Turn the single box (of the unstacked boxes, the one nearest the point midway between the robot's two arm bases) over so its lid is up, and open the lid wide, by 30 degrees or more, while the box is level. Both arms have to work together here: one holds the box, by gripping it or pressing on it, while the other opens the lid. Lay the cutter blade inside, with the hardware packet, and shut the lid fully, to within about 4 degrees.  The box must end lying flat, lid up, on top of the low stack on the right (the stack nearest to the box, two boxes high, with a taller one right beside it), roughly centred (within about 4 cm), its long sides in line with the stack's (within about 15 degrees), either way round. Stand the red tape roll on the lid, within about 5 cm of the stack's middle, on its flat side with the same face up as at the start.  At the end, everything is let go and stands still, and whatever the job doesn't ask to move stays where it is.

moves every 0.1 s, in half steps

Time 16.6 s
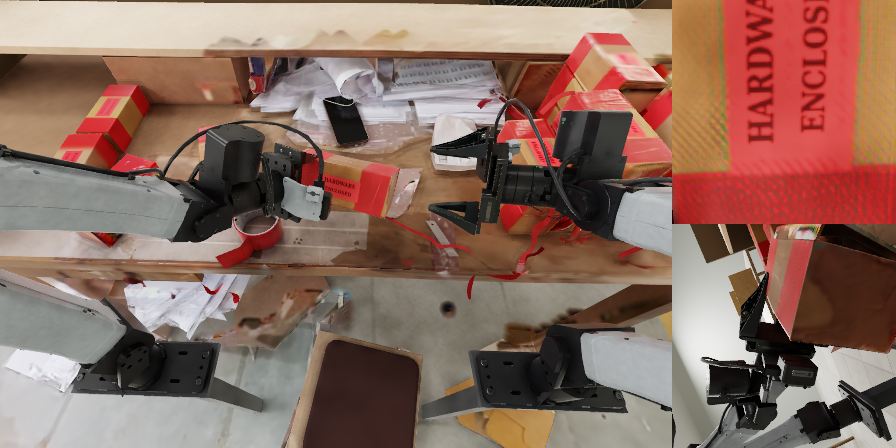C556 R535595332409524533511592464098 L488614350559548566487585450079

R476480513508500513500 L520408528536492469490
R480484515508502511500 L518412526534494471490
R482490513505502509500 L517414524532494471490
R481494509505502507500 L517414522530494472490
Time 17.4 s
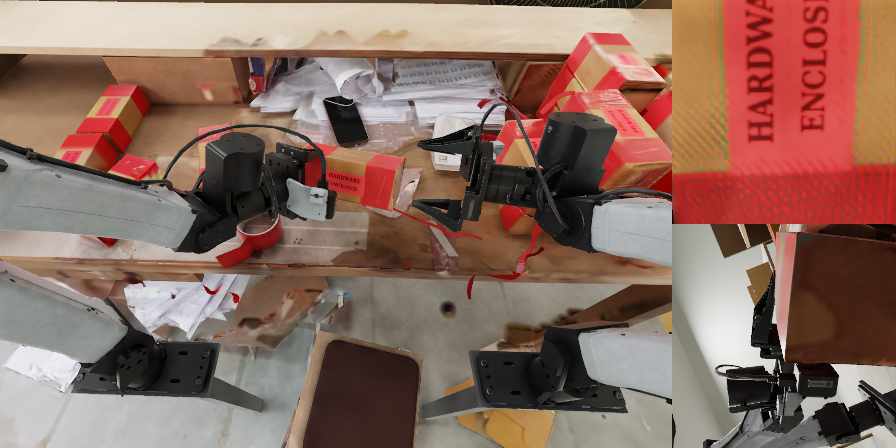C556 R530595334407517533504593464098 L490612351560539570493590457079

R499492504 L509422521525496478490
R498496502 L509424519523496479490
L508430517522496481490
L508438513518498483490
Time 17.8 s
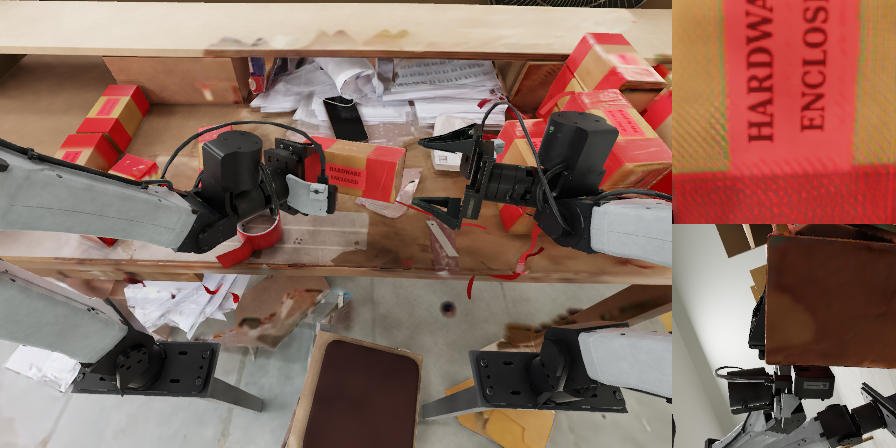C556 R530594334407516534503594465098 L490609352560533572497592460079

L508446511516498486490
L505456507512500488490
L505466505509500493490
L503482504505500495490
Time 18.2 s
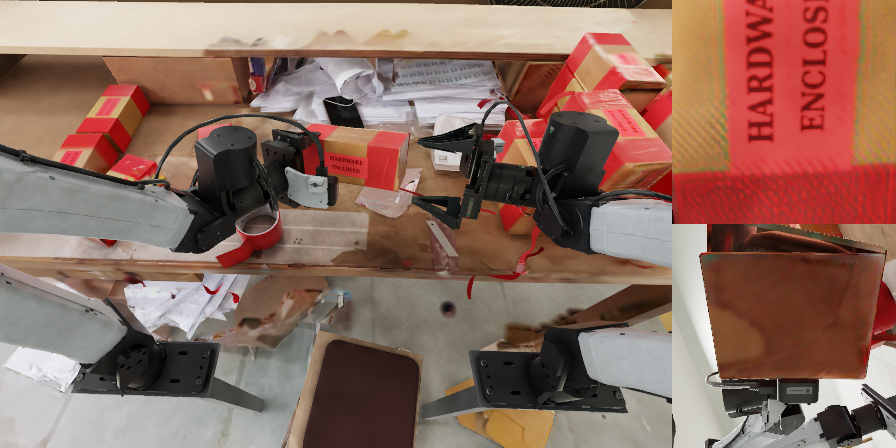C556 R530594334407515534503594466098 L491603353562526574502594466079

L502492502
hold
hold
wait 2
R494504517498492502500
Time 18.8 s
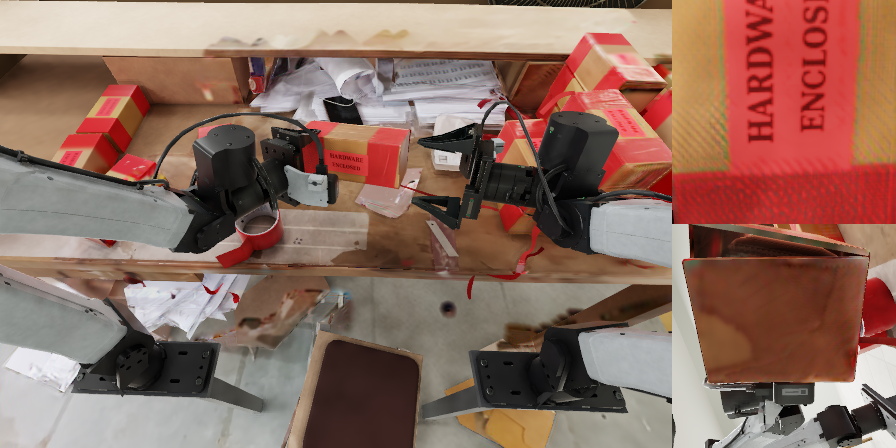C556 R529594334407516534503594466098 L491602353562524575503594467079

R491510536499482504500
R484510559501470508500 L500504502
R478494574510460513500 L500504500
R462480560518466512500 L500506500
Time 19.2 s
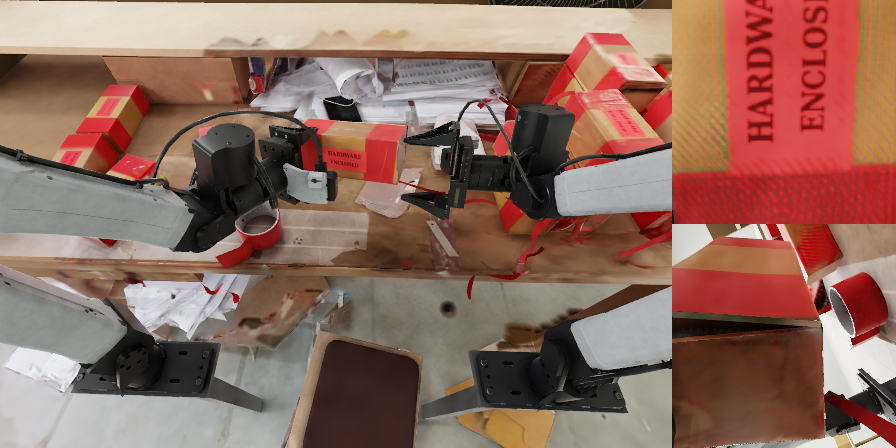C556 R526600343403514520505591459098 L489602355558524577505594467079

R447478540517476510500 L507506493498506502490
R460478518515490506500 L520506485498514502490
R469478508513494504500 L526504480498518502490
R476476501510492503500 L531504476500520502490
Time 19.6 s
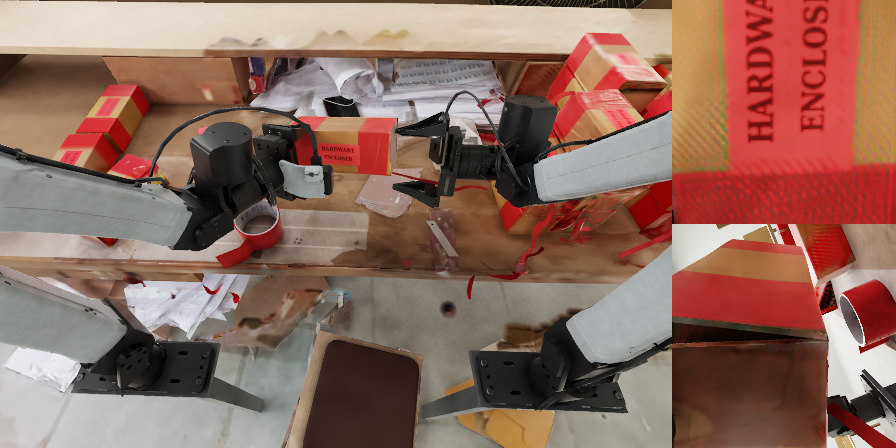C556 R523600347402512518504592462098 L486602357554525580507594466079

R477478497510490503500 L533504475500522502490
R477480495508490503460 L533504475501522504490
R479480495508490503460 L533504475501522504490
R479484491506490503460 L533500475502522500490
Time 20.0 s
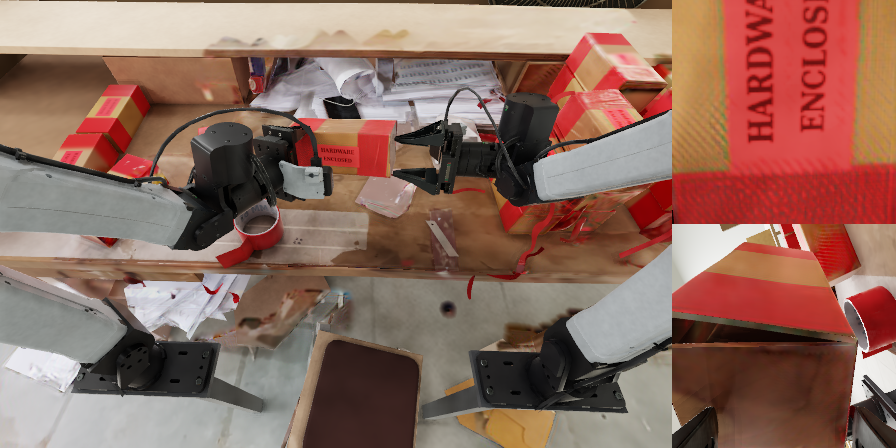C556 R523600349403511520504593464056 L486602357554525580506594466078

R478486487504488501460 L535498475502522500490
R478484487506488503460 L537502473500522502490
R478480487506488503468 L538512468497524505490
R478478487508486503483 L538522467493524507490
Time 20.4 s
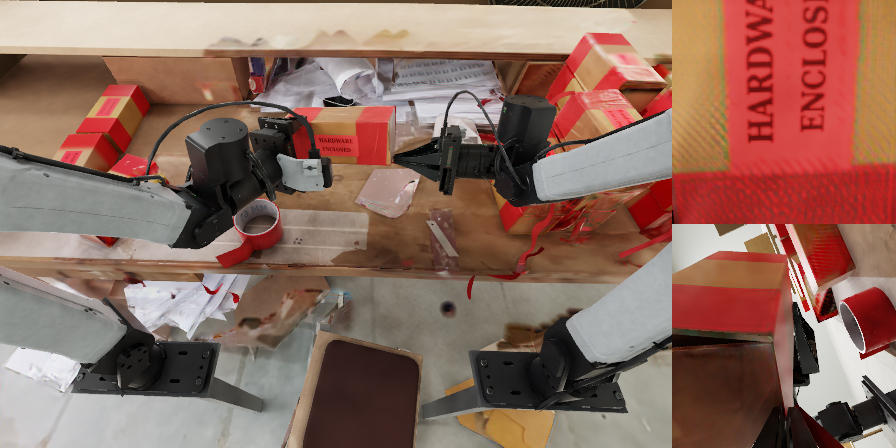C556 R524601349403512520504592461002 L486599358553520583510595471078

R478476487511486505500 L539530464491526509490
R478476487511486505500 L539532462491528509490
R478476487511486505500 L539532462491528509490
R478476487511486505500 L539532462491528509490
R478476487511486505500 L539532462491526509520
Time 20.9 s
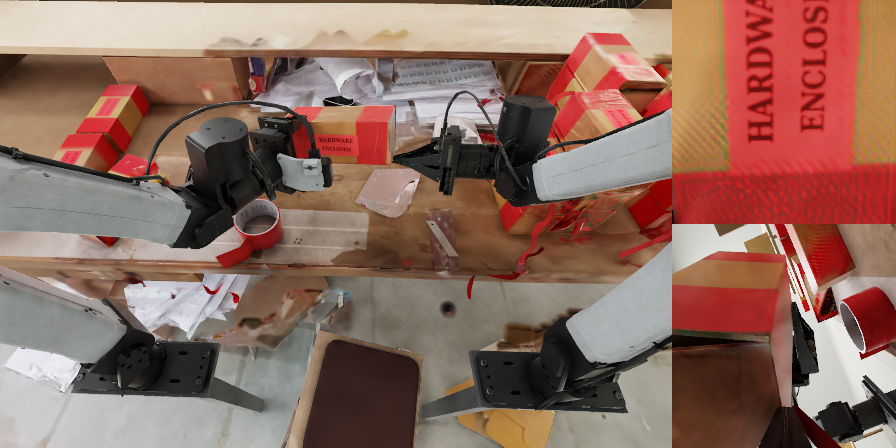C556 R524601349403513520504592461000 L486598358553520583510595471079

R478474487511486505500 L539532462491526509520
R478476487511486505500 L539532462491526509518
R489480495508490503500 L512530482493512509500
R498484502506496501500 L494530497493502509500
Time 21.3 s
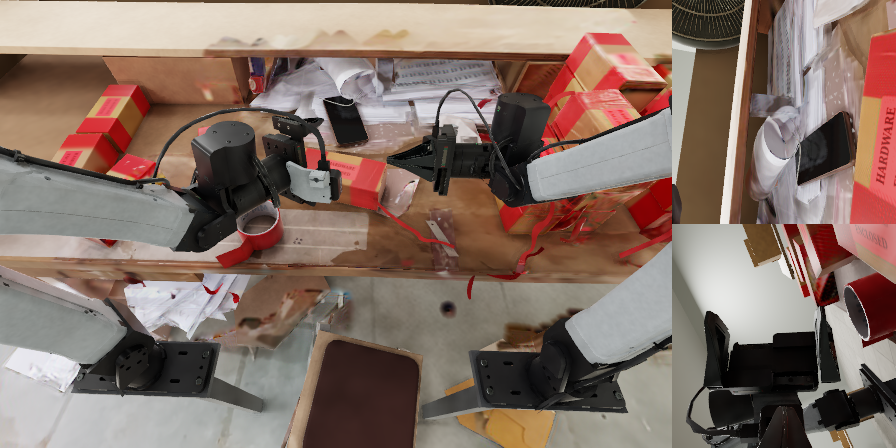C556 R520599346402510514505594465000 L493599353564521574506595469097

R501488504 L488528502493496509500
R502496502 L477524491493494509500
L467516480495494507500
R504506497512500496500 L450502460497494505500
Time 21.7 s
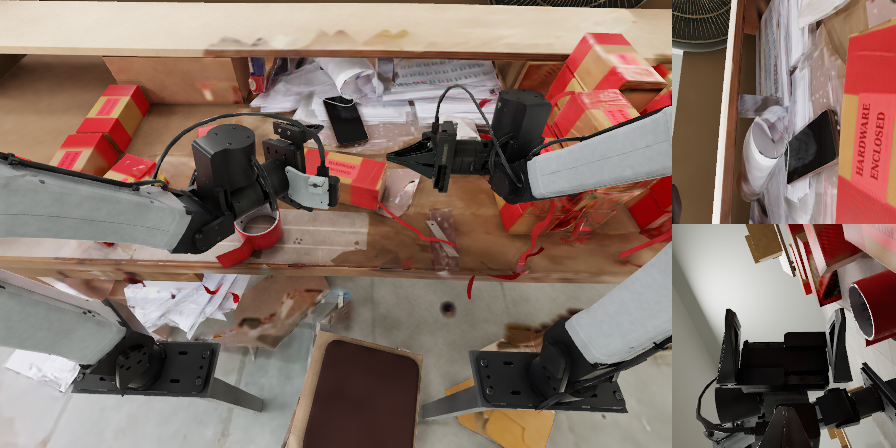C556 R520598347401510514505594467000 L491601350564525573502594466097

R501514494523498495500 L438488444498494502500
R501512492522498495500 L450490456
R500520488531496492500 L465490464486496504500
R502530484539496491500 L478498471473498508500
